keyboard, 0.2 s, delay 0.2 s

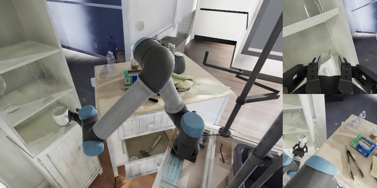R -402 626 659, -74 8 67, 65 34 68, 38. Camera 1344, 0 60 80, 100 0 0

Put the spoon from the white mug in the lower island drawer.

> s1
